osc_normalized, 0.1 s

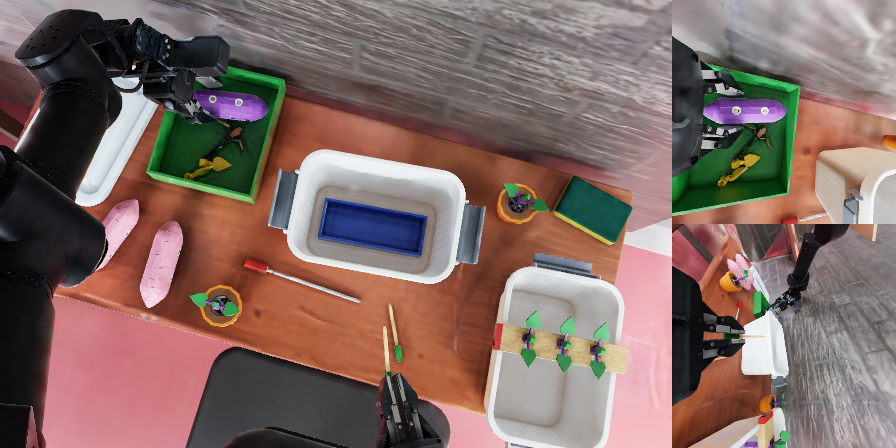R 163 -64 130, 87 47 -14, 43 -87 -25, 9. L 511 327 38, 6 -41 -91, -99 -14 0, 50. Camera 203 27 1049, 17 5 -99, 27 -96 0

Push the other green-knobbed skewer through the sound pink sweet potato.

[0.000, 0.000, 0.000, 0.000, 0.000, 0.000, 1.00, 0.002, -0.001, 0.002, 0.000, 0.000, 0.000, -0.02]
